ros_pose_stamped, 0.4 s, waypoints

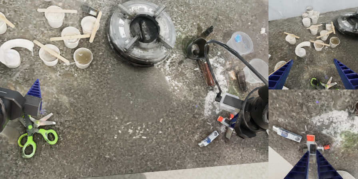R 241 -300 52, 0 -1 -100, 86 -52 1, 19. L 345 318 178, 79 -22 -57, -27 -96 -1, 103. Camera 155 195 717, 27 -26 -93, -7 -97 25
right_pose: {position: {x: 0.2411, y: -0.3002, z: 0.0516}, orientation: {x: 0.871, y: 0.492, z: -0.002, w: 0.005}}
right_gripper: {position: 0.0186}
left_pose: {position: {x: 0.3455, y: 0.3178, z: 0.1778}, orientation: {x: 0.876, y: -0.123, z: 0.462, w: 0.062}}
left_gripper: {position: 0.1034}

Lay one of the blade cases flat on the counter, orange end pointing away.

right_pose: {position: {x: 0.2597, y: -0.1931, z: 0.0350}, orientation: {x: 0.988, y: 0.154, z: 0.000, w: 0.002}}
right_gripper: {position: 0.0046}
